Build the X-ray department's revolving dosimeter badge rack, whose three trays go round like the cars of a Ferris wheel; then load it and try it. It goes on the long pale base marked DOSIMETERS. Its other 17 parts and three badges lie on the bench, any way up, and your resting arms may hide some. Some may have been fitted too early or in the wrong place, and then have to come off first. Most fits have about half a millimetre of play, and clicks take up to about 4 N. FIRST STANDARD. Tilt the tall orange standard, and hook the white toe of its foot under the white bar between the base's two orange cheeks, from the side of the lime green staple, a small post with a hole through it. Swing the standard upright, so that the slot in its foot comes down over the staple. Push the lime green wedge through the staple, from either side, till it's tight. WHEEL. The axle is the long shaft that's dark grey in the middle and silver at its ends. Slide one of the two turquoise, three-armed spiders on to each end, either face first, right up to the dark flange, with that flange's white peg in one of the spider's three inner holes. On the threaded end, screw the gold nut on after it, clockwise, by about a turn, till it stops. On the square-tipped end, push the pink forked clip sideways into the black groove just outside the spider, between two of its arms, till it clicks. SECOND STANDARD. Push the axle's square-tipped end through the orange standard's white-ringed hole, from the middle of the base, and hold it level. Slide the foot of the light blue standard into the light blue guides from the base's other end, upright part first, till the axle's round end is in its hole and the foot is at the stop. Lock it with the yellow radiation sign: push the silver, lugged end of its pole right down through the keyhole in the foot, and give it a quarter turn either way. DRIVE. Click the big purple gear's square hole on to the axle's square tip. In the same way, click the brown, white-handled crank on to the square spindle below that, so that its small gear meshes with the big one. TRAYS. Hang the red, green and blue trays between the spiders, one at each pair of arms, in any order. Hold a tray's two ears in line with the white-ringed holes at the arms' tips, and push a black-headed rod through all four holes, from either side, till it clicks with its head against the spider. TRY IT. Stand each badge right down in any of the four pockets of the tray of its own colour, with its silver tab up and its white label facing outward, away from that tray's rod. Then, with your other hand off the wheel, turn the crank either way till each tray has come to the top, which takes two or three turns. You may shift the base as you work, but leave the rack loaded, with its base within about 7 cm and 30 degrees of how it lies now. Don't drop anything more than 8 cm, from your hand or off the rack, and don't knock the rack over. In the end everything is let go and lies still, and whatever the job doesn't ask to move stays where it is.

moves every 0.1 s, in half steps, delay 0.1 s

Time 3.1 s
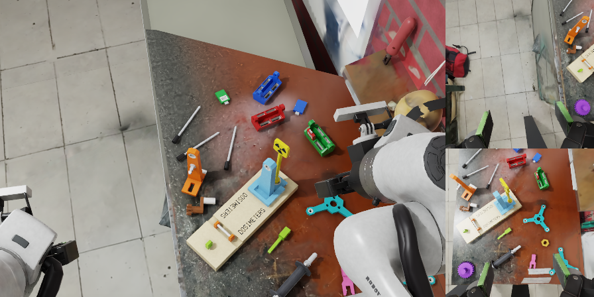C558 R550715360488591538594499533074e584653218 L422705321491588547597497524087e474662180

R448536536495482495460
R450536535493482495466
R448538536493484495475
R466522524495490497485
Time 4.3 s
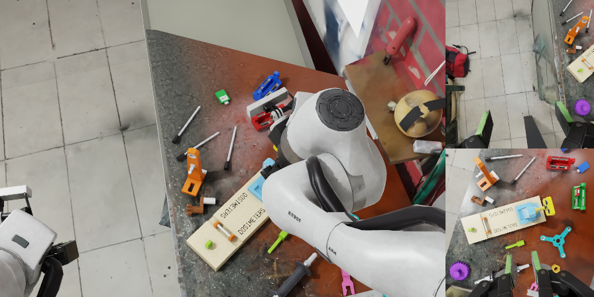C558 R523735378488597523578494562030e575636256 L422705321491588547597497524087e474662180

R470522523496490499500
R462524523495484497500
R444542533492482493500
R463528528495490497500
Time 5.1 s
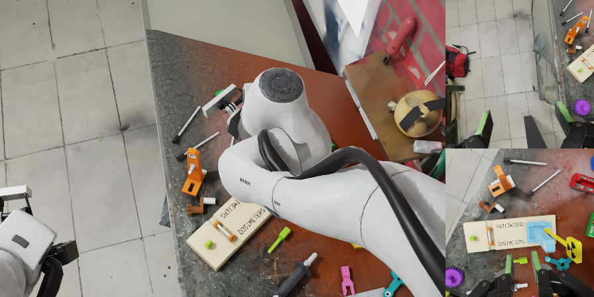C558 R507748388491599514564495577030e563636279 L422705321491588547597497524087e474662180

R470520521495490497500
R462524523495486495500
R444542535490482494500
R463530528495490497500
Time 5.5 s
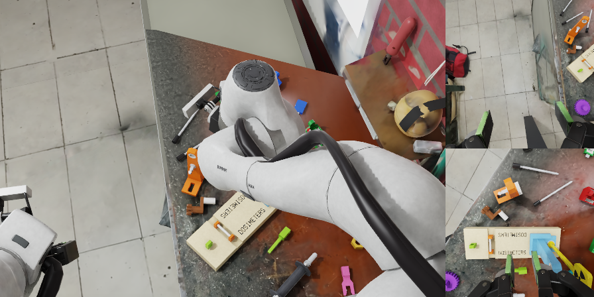C558 R499754393493599510556496583030e556639289 L422705321491588547597497524087e474662180

R470520523495490497500
R464522522495486495500
R446542534492482493500
R465530528495490495500
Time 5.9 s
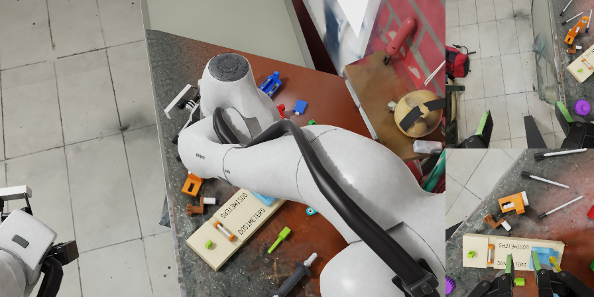C558 R491760399495600505548497588030e549644298 L422705321491588547597497524087e474662180

R474518520495490497500
R475512516495488497500
R466526522495490495500
R474526522497492495500
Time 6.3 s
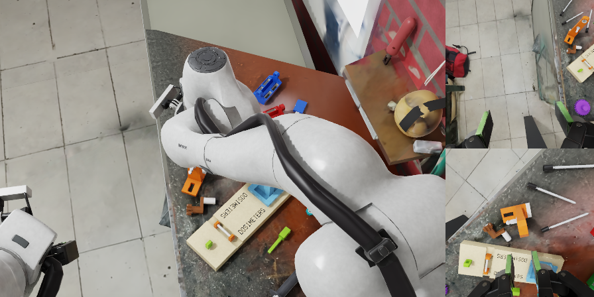C558 R486764402497600502542499591030e544649306 L422705321491588547597497524087e474662180

R481512514497492497500
R489504506
R491508506
R490508508500496498500
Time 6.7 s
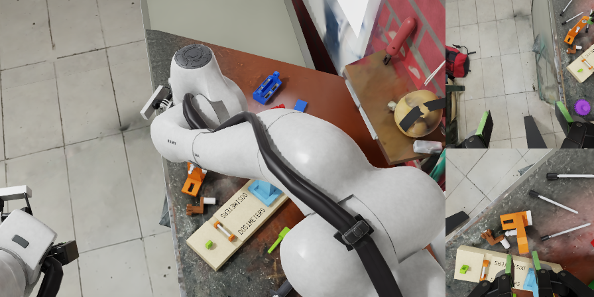C558 R483766405499600501539500592030e541653310 L422705321491588547597497524087e474662180

R488508509
R488508509498496498500
R491510506
R489508506498496498500
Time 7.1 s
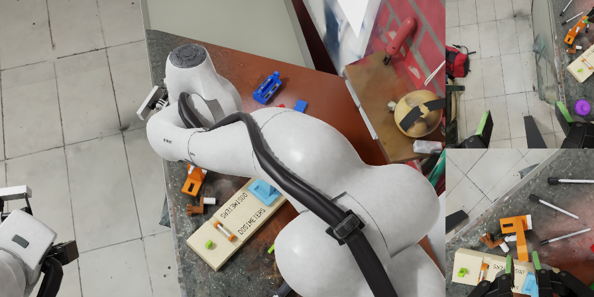C558 R481768406500600500536500593030e539655312 L422705321491588547597497524087e474662180

R493506504
hold
hold
hold
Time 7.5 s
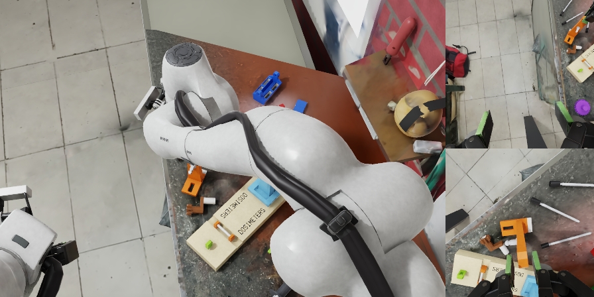C558 R480769407500600500535500594030e538656313 L422705321491588547597497524087e474662180

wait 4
R500516500
R500528502
R500526502
R500520502
R500514498
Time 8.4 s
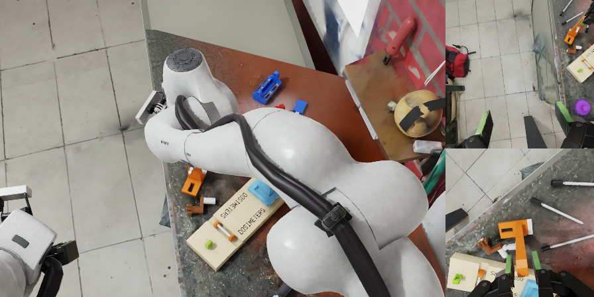C558 R480773407501600499535501594030e538658315 L422705321491588547597497524087e474662180

R500518498
R498518500
R500508502
R500508500
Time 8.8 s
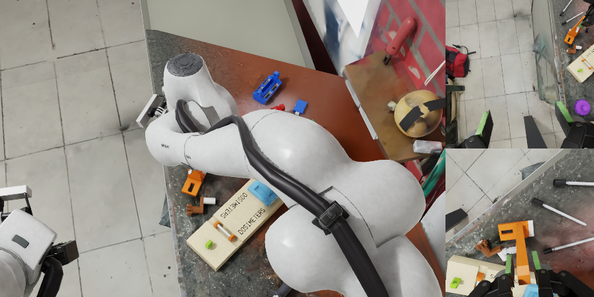C558 R480776407500600499535501594030e537659316 L422705321491588547597497524087e474662180

R500512500
R498516500
R498510502
R500502500
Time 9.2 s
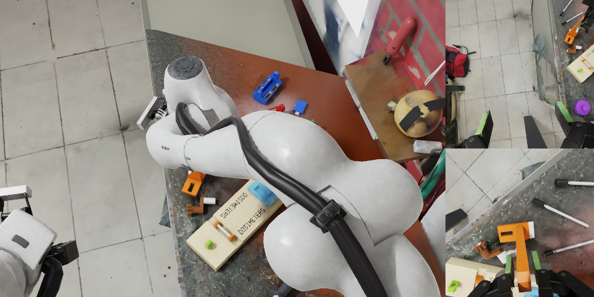C558 R480779407500600499535501594030e537659316 L422705321491588547597497524087e474662180

R500498500500502500470
R500500500500502500470
R500500500500500500473
R500500500500500500483
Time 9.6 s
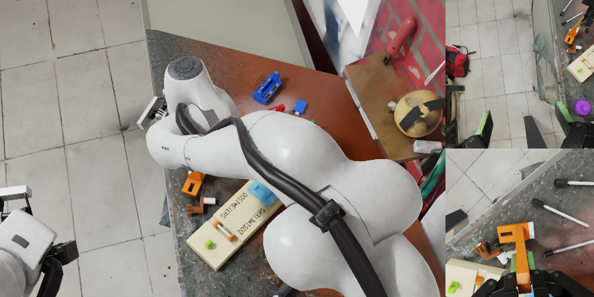C558 R480779407500600499535501593016e537660316 L422705321491588547597497524087e474662180

R500500500500500500485
R500500500500500500485
R500500500500500500485
hold
R500478500
R500458498
R510446479493504506490
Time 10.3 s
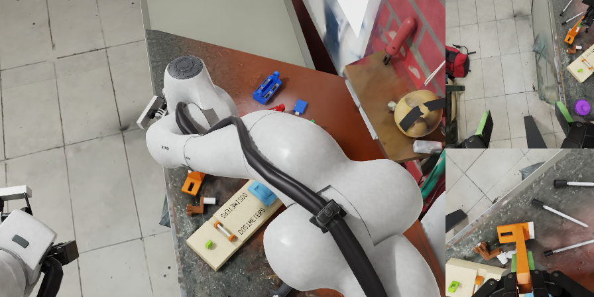C558 R480775407500600500535500594016e538658315 L422705321491588547597497524087e474662180

R519452463488508509490
R527466447481510514490
R526468439479510517490
R518478451483506514490
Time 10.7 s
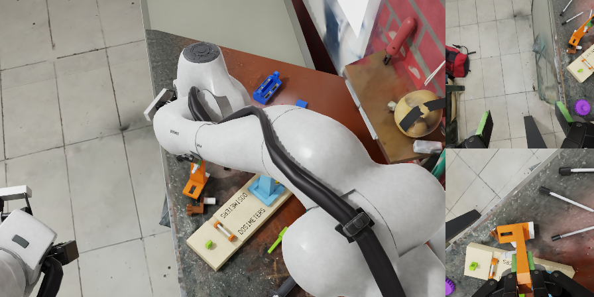C558 R484767398492599488541515590016e543652311 L422705321491588547597497524087e474662180

R520482453485506514490
R522486442479510515490
R522486448483508514490
R524490450485508514490
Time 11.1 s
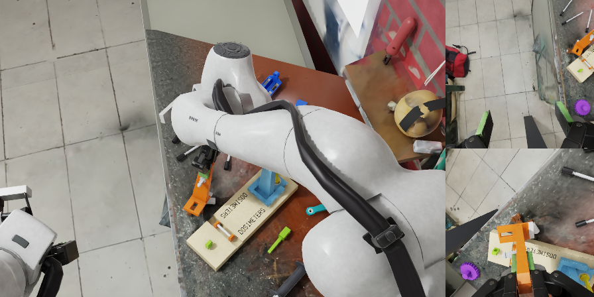C558 R490763388482595476544529585016e549648307 L422705321491588547597497524087e474662180

R520500440481510514490
R523502446483508514490
R526494451485508516490
R519496445483508514490
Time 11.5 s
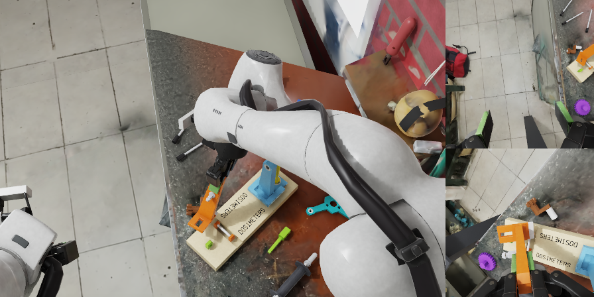C558 R494763378472590467546543577016e553645303 L422705321491588547597497524087e474662180

R521500444485508514490
R520506469490506510490
R516512478492504508490
R515518482491504506490
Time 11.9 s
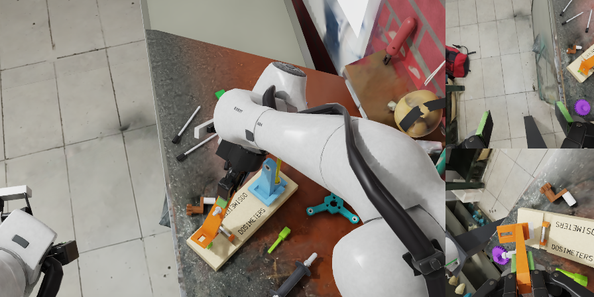C558 R498765369464584460546553571016e556643301 L422705321491588547597497524087e474662180

R512514487493504506490
R505506493
R502506500
R501508504
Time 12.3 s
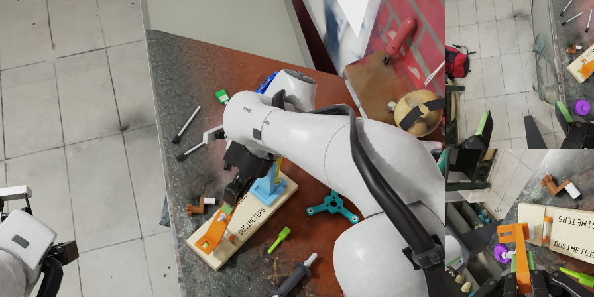C558 R500767368462582458546556568016e556644302 L422705321491588547597497524087e474662180

R503514505
R504514507
R504512507
R501508506
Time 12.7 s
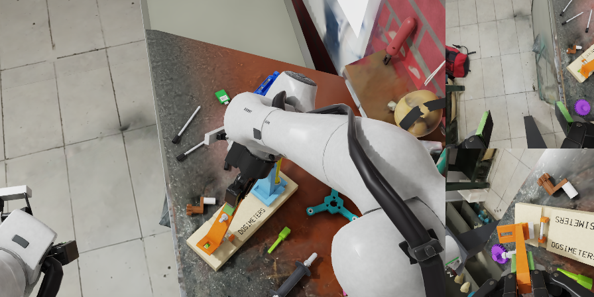C558 R501770369462582458546556568016e556645304 L422705321491588547597497524087e474662180

R498504502
hold
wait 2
R499500504
R502502508501502504490
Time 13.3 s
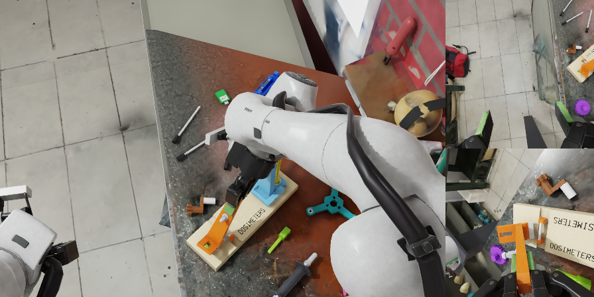C558 R501770369462582458546557568016e556645304 L422705321491588547597497524087e474662180

R504504507
R508506507
R505506505
R505506505
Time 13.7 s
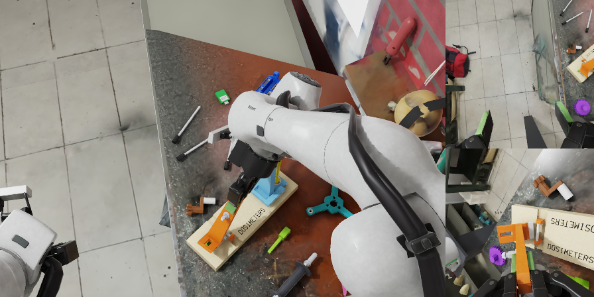C558 R502771370460582458546557568016e556645305 L422705321491588547597497524087e474662180

R507504503
R508502498500502498490
R504500499497508495490
R500502502494512493490
